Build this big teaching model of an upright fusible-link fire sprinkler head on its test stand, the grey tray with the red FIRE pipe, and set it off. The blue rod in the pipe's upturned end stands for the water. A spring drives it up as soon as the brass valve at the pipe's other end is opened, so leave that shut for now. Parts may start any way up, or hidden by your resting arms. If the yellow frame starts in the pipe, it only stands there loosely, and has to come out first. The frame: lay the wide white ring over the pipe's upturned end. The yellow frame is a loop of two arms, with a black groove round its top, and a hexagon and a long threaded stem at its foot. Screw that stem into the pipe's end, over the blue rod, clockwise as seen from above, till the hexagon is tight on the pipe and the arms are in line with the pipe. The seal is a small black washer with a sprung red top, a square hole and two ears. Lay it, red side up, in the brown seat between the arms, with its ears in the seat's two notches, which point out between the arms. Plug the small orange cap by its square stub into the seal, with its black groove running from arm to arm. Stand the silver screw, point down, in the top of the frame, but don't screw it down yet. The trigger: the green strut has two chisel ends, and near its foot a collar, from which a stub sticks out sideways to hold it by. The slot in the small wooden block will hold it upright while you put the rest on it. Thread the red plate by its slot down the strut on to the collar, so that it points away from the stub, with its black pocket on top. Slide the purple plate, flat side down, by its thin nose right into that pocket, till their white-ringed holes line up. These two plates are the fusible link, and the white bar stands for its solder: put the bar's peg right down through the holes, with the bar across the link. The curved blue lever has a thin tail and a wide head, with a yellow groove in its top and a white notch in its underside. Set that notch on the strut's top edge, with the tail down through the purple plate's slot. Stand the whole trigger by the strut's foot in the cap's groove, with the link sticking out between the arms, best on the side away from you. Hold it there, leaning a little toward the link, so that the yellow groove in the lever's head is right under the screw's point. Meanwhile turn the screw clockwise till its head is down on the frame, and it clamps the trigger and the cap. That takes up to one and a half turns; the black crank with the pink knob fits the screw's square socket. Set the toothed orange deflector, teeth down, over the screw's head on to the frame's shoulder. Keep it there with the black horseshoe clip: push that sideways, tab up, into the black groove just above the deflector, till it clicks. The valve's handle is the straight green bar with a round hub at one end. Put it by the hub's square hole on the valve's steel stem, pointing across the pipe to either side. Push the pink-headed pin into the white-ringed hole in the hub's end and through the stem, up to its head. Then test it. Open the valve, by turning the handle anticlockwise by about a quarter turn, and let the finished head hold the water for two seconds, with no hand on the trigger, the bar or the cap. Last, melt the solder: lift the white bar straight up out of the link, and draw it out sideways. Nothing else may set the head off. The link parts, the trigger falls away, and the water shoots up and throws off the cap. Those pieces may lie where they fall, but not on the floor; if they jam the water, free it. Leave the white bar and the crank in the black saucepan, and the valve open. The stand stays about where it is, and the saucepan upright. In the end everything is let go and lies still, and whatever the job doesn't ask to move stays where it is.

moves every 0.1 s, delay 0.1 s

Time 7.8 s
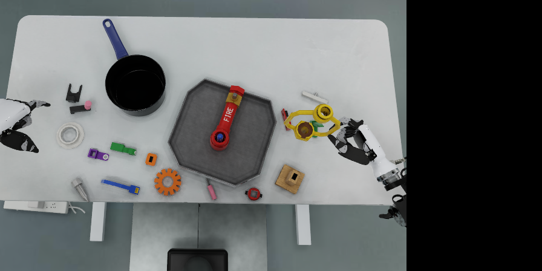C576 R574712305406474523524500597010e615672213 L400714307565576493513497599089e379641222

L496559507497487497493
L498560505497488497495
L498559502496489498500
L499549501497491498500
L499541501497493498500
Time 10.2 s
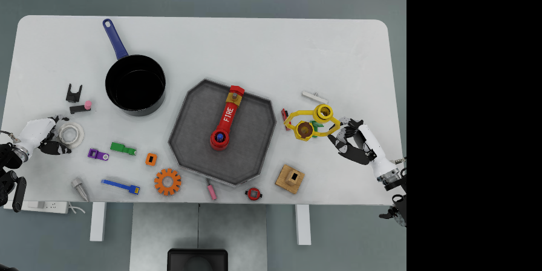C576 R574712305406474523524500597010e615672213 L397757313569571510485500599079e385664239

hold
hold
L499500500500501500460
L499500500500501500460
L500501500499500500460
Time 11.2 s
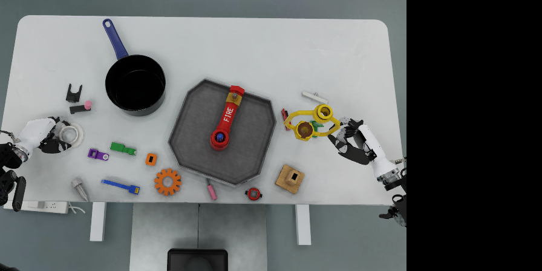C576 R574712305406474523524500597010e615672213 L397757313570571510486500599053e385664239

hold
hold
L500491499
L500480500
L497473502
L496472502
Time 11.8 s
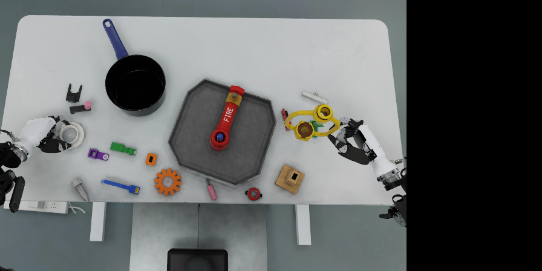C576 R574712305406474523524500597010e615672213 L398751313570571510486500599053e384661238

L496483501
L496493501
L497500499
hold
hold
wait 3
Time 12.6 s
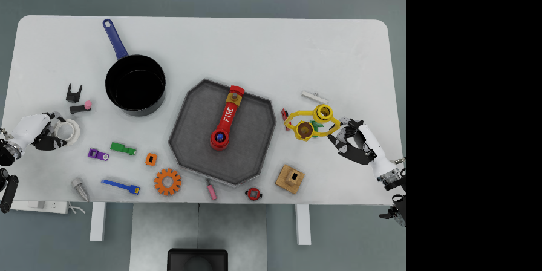C576 R574712305406474523524500597010e615672213 L398747313570571510486500599053e383655236

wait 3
L513491499500503500490
L526482498500505500490
L542473499501507500490
L549469499501509500490
L556469499501511499490
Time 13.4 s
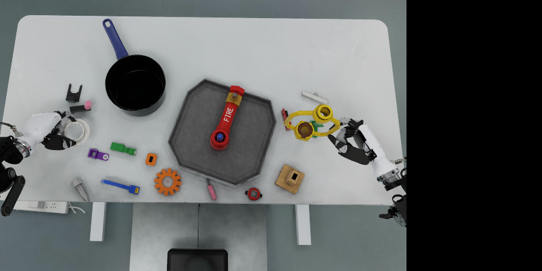C576 R574712305406474523524500597010e615672213 L412739311570572502496501600053e383650236

L556471500502511500490
L559474499502511500490
L562475499501511499490
L564480498501512499490
L565483498501513500490
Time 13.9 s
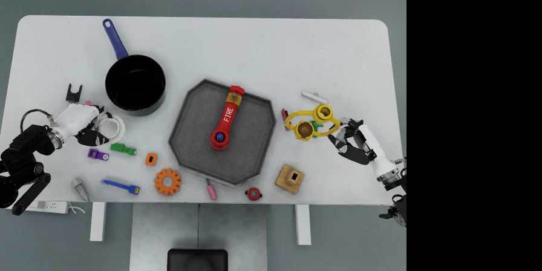C576 R574712305406474523524500597010e615672213 L437729311569572491512500599053e386645239

L565488496501513500490
L566490496501513500490
L567496494501513500490
L567499494501513500490
L566504494500512499490
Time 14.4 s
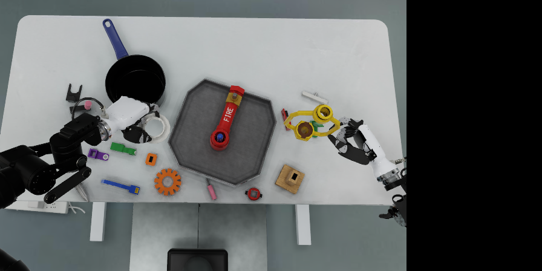C576 R574712305406474523524500597010e615672213 L468725311565573478533499594053e397645251

L566506494500512500490
L563510493500512500490
L560511493500512500490
L550513493500510500490
L542512493500508499490
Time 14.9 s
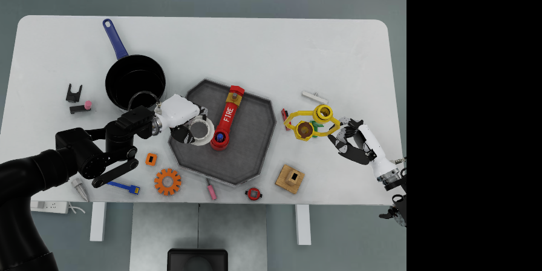C576 R574712305406474523524500597010e615672213 L496729310559574467550498586053e415650263

L532511494499506499490
L526510495499505500490
L516505496
L508501497
L503499499
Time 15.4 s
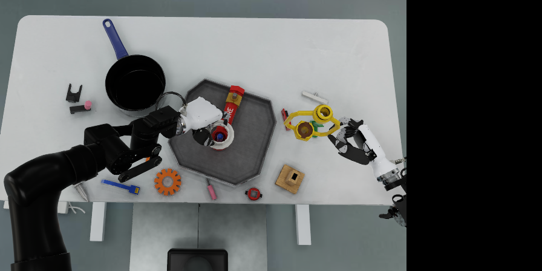C576 R574712305406474523524500597010e615672213 L508734309556574462557499582053e425655266

L503499499
L503499498
L503499498
L503499499
L503499499
L503499499
L503499498
L503499499
L503499499
L503499499
L503499498
L503499498
L503499499
L503499499
L503499499
L503499499
L503499499
L503499498
L503499498
L503499499
L503499499
L503499499
L503499498
L503499498
L503498498499500498490
L504498498499500497490
L503498498
L502499499
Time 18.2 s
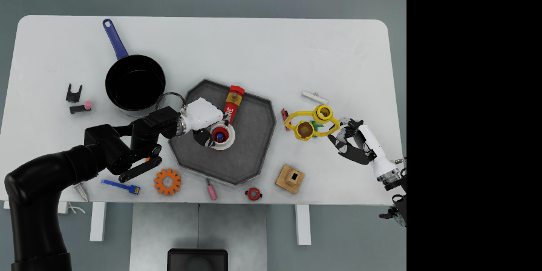C576 R574712305406474523524500597010e615672213 L508734309557573461557499582053e425655266

L503498500
L503498500
L503498499
L503498499
L503498499
L503498500
L503498500
L503498500
L503498499
L503498499
L502500499
L502500499
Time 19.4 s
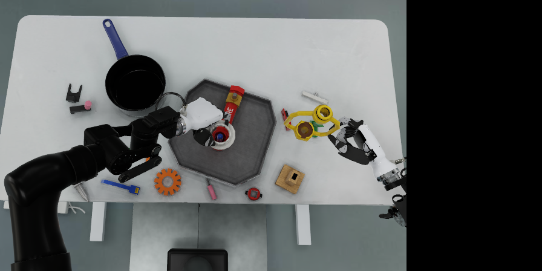C576 R574712305406474523524500597010e615672213 L509733309557572461557498582053e425656266

L502499499
L502499499
L502499499
hold
L502499499
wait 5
L500502500
L500503500
L500504500
L499505500
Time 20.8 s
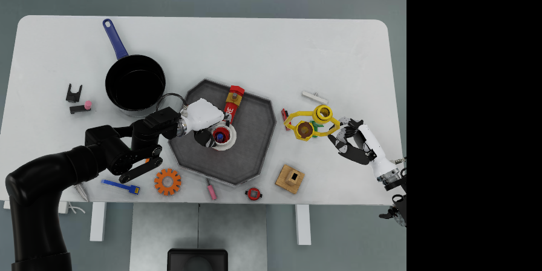C576 R574712305406474523524500597010e615672213 L509734308558572461557498582053e425656266

L499505500
L499506500
L499506500
L498507500
L498507500
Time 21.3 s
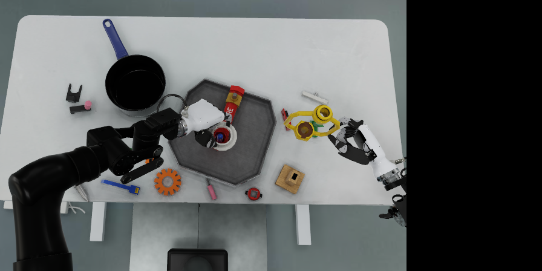C576 R574712305406474523524500597010e615672213 L510736309558572461557498582053e426658266

L498506500
L498506499
L498506500
L498507500
L498507500
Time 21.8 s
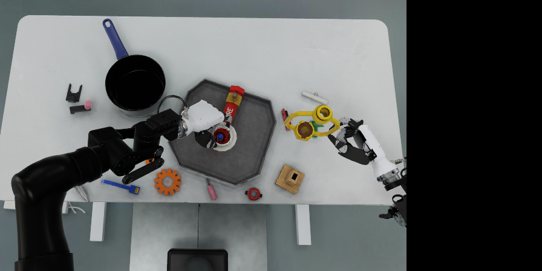C576 R574712305406474523524500597010e615672213 L510738309558572462557498582053e426659266

L498506499
L498506499
L498506500
L498507500
L497508499
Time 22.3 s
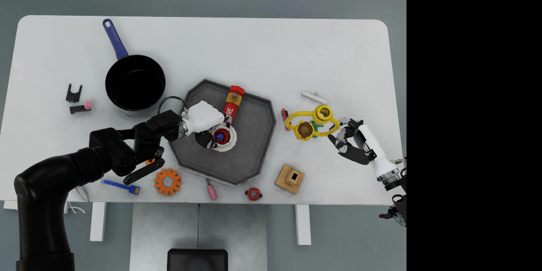C576 R574712305406474523524500597010e615672213 L510739309559571462557497582053e427660266

L500500500500500500490
L500500500
L499500500
hold
L499502500
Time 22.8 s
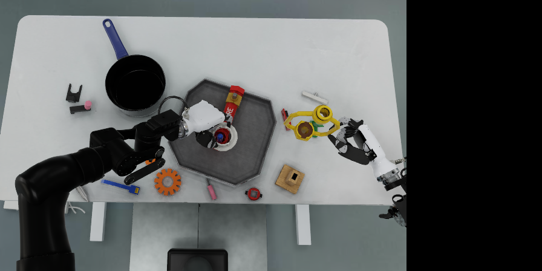C576 R574712305406474523524500597010e615672213 L510739309559571462557497582053e427660266

L499503500
L499505500
L500504500
L499504499
L498504498
L498503498
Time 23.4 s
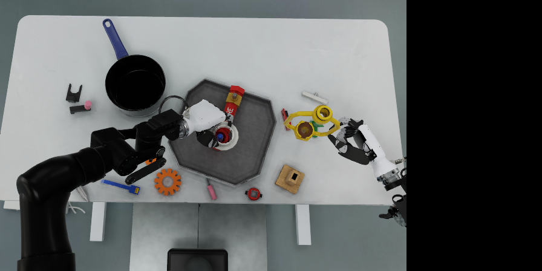C576 R574712305406474523524500597010e615672213 L511739310560571462557496582053e427661266

L497503498
L497503498
L497502498
L497502499
L497502499
L497502500
L497502500
L497503500
L497503500
L496503500
L496503500
L496503500
L497503501
L497503501
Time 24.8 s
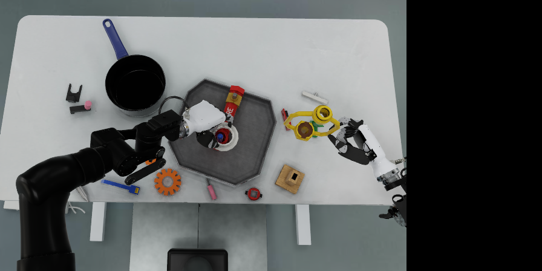C576 R574712305406474523524500597010e615672213 L511739309559571462557497582053e427661266

L498503500
L498503499
L499503499
L499503498
L498503498
L498503498
L497503497
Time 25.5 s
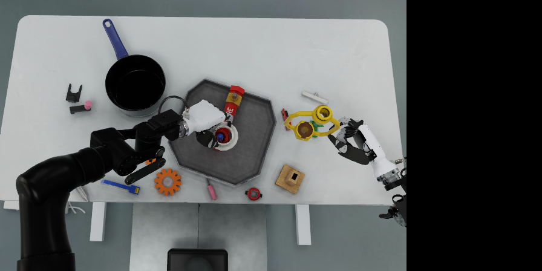C576 R574712305406474523524500597010e615672213 L511739309560571462557496582053e427661266

L497502497
L497502499
L497502500
L496503501
L496503501
L496503502
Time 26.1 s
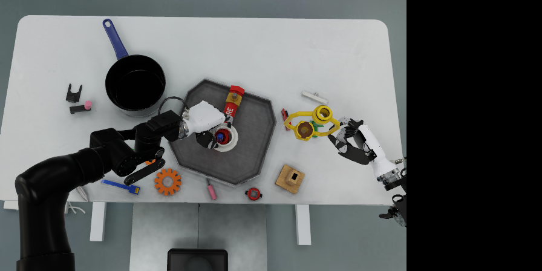C576 R574712305406474523524500597010e615672213 L511739309559571462557497582053e427661266

L497503502
L497503502
L498503500
L499503500
L499504500
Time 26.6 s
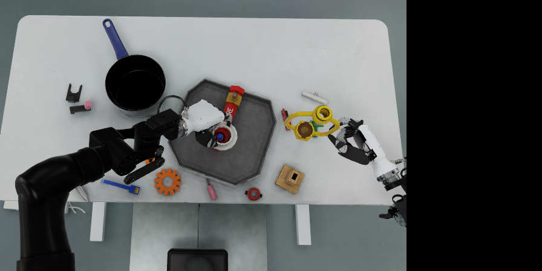C576 R574712305406474523524500597010e615672213 L510739310560571462557497582053e427661266

L499503500
L499503499
L500503498
L500502498
L500502498
L500501497
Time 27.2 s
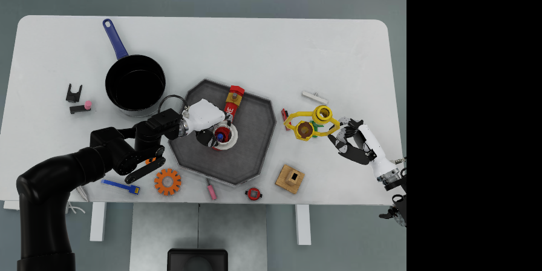C576 R574712305406474523524500597010e615672213 L511739310559571462557496582053e427661266

L500501497
L500501497
L500501498
L500501497
L499501498
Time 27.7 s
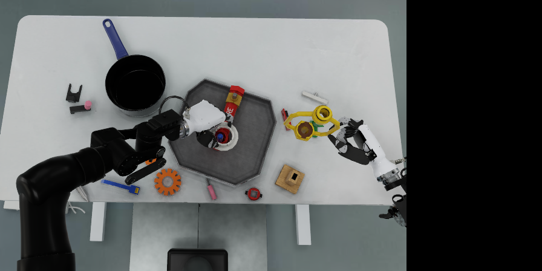C576 R574712305406474523524500597010e615672213 L511739309559571462557497582053e427661266

L499501498
L498501499
L498502499
L497503500
L497505500
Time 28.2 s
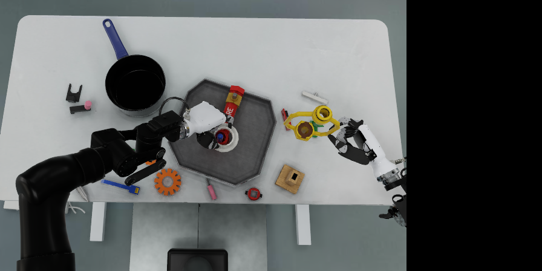C576 R574712305406474523524500597010e615672213 L511739308559571462557497582053e427661266

L496505500
L495504500
L495504500
L495503501
L495503501
L495503501
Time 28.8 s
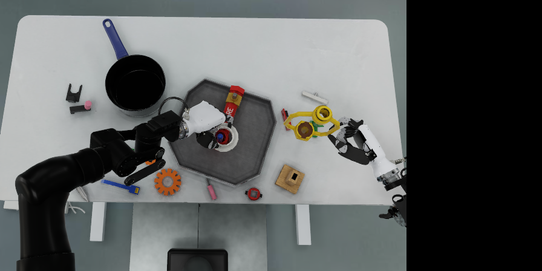C576 R574712305406474523524500597010e615672213 L511739309560571462557496582053e427661266

L495503501
L495503502
L496504502
L497504502
L497504501
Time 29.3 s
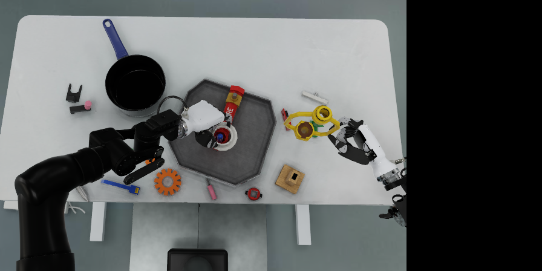C576 R574712305406474523524500597010e615672213 L510739309560571462557496582053e426661266

L498504500
L498504500
L498503500
L499503500
L499502499
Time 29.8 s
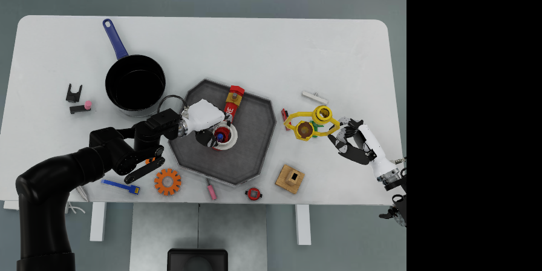C576 R574712305406474523524500597010e615672213 L510739310560571462557496582053e427661266

L499502499
L500502499
L500502498
L500502498
L500501497
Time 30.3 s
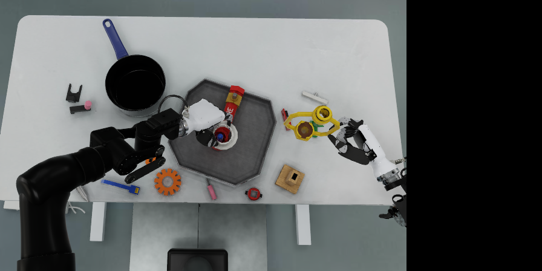C576 R574712305406474523524500597010e615672213 L510739310559571462557497582053e427661266

L501501497
L501501497
L500501498
L500501497
L500501497
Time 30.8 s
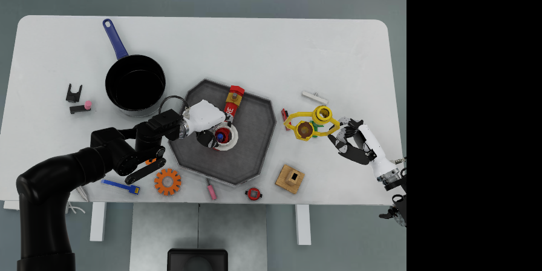C576 R574712305406474523524500597010e615672213 L511739309559571462557497582053e427661266

L499501498
L498501499
L498501499
L498503500
L497504500
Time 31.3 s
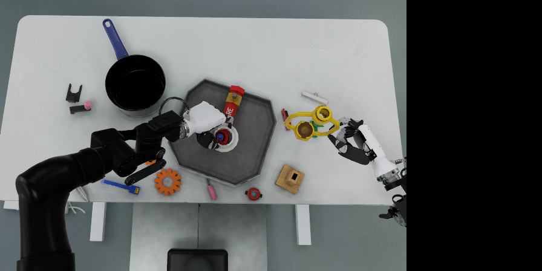C576 R574712305406474523524500597010e615672213 L511739308559571462557497582053e427660266

L497504500
L496504500
L496503500
L495503500
L495503501
L495503501
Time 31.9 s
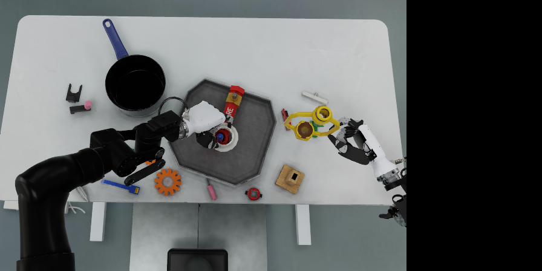C576 R574712305406474523524500597010e615672213 L511739309560571462557497582053e427661266

L496504501
L496505502
L496505502
L497505500
L497505500
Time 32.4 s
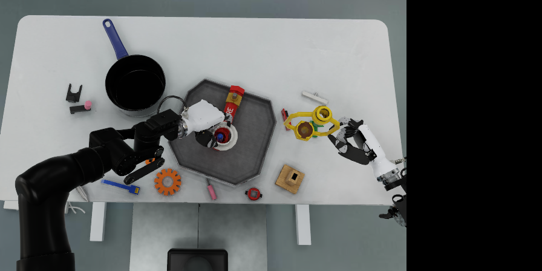C576 R574712305406474523524500597010e615672213 L510739310560570462557496582053e427661266

L497504500
L497504500
L498503500
L498503500
L498502500
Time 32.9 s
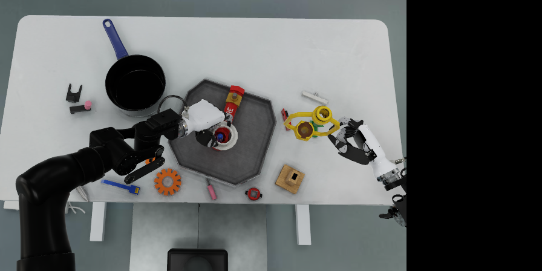C576 R574712305406474523524500597010e615672213 L510739310560571462557496582053e427661266

L499502500
L499502500
L500501499
hold
L500501499
L501501498
L501501498
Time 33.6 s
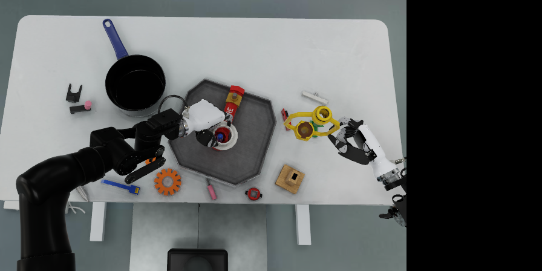C576 R574712305406474523524500597010e615672213 L510739310559571462557497582053e427661266

L501501497
L501501497
L500501497
L500501497
L499501498
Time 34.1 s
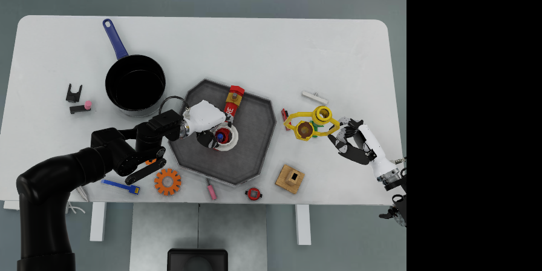C576 R574712305406474523524500597010e615672213 L511739309559571462557497582053e427660266

L498501499
L497501499
L497502500
L497504501
L497505501
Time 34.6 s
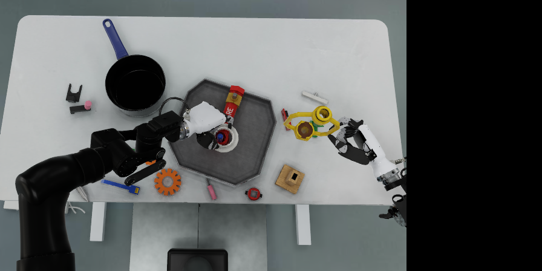C576 R574712305406474523524500597010e615672213 L511739308559571462557497582053e427660266

L496505501
L495505501
L495504501
L495503501
L494503502
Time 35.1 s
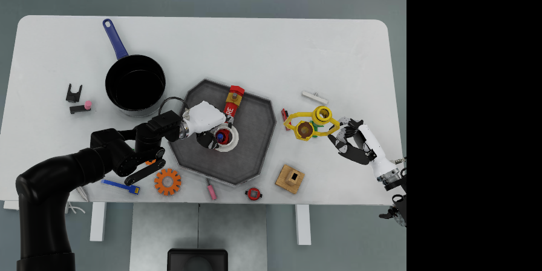C576 R574712305406474523524500597010e615672213 L511739309560571462557496582053e427661266

L494503502
L495503502
L496503503
L496503503
L497502502
L498502501
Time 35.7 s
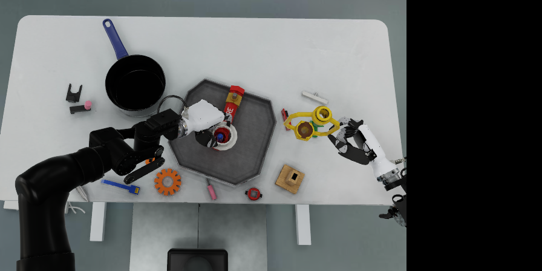C576 R574712305406474523524500597010e615672213 L510739310559571462557497582053e427661266

L498503501
L499502501
L499502500
L499502499
L500502499
hold
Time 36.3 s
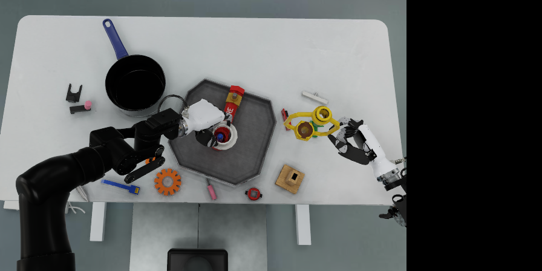C576 R574712305406474523524500597010e615672213 L510739310559571462557497582053e427661266

L501501499
L501501498
L501501498
L501501497
L501501497
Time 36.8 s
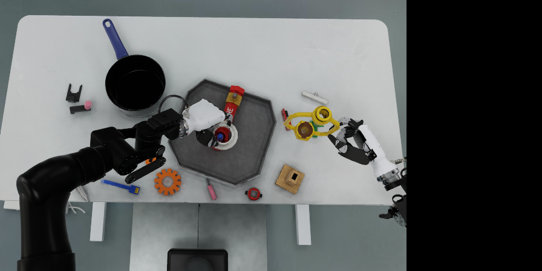C576 R574712305406474523524500597010e615672213 L511739310559571462557497582053e427661266

L500501497
L500501497
L499500498
L499500498
L498501499
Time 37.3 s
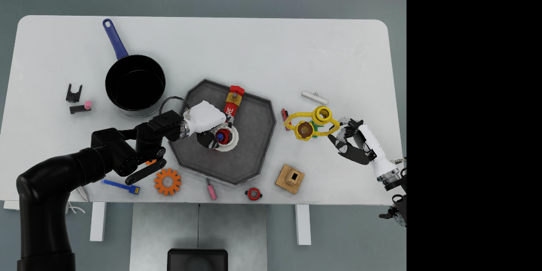C576 R574712305406474523524500597010e615672213 L511739308559571462557497582053e427661266

L498502500
L497504501
L497504501
L496503501
L495503501
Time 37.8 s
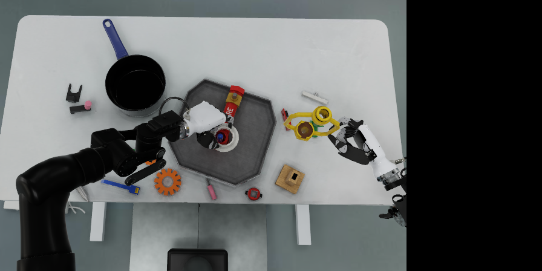C576 R574712305406474523524500597010e615672213 L511739308559571462557497582053e427661266

L495503501
L495503501
L495503501
L495503501
L496503501
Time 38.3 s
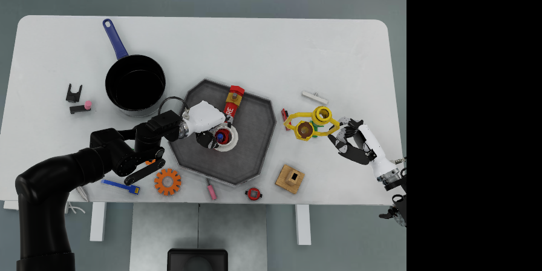C576 R574712305406474523524500597010e615672213 L511739309559571462557497582053e427661266

L496503502
L496503502
L497503502
L497503501
L498503501
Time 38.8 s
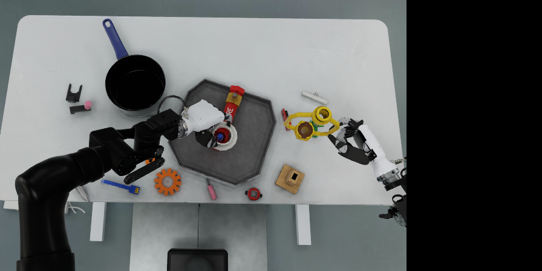C576 R574712305406474523524500597010e615672213 L510739310559571462557497582053e427661266

L498504500
L499504500
L500500500
hold
hold
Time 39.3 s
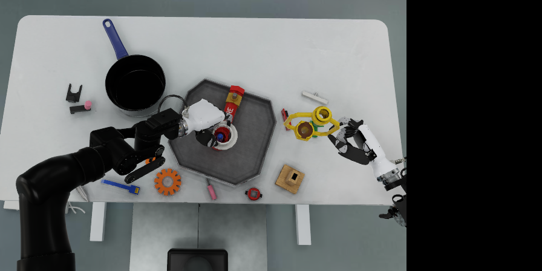C576 R574712305406474523524500597010e615672213 L510739310559571462557497582053e427661266

hold
hold
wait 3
L500500500500500499521
L500500500500500499521
L500500500500500499518
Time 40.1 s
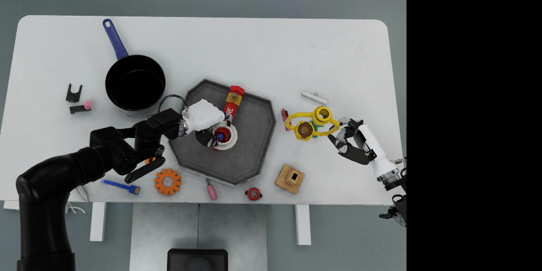C576 R574712305406474523524500597010e615672213 L510739310559571462557497582059e427661266

L500500501500500500505
hold
hold
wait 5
L496493504
L491487508
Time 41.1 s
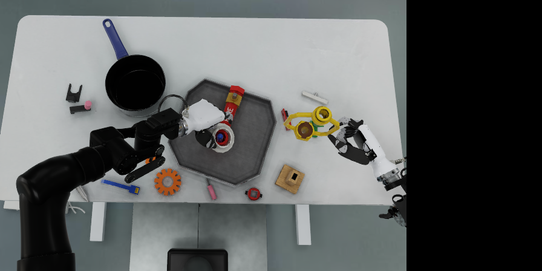C576 R574712305406474523524500597010e615672213 L510738310559571461557497582067e427660266

L490488517
L493492522
L499496522
L505500518
L506501509
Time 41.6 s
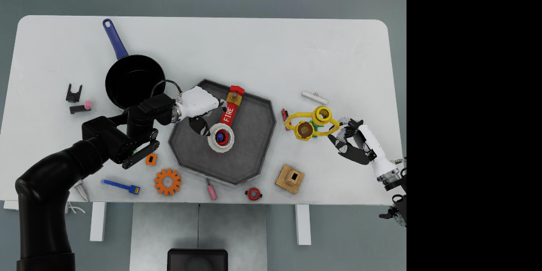C576 R574712305406474523524500597010e615672213 L507735319559571462557497582067e428660266

L504501502
L503500499
L501499499
hold
hold
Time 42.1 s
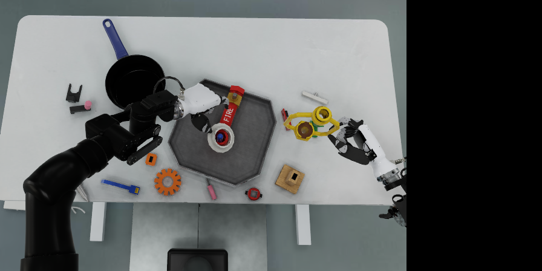C576 R574712305406474523524500597010e615672213 L507736320559571461557497582067e430661266

hold
hold
hold
L500502501
L499503501
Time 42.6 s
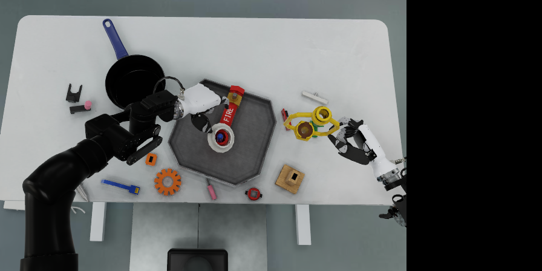C576 R574712305406474523524500597010e615672213 L507736320559571462557497582067e430661266

L499504500
L500504499
L500505499
L500505499
L499506499
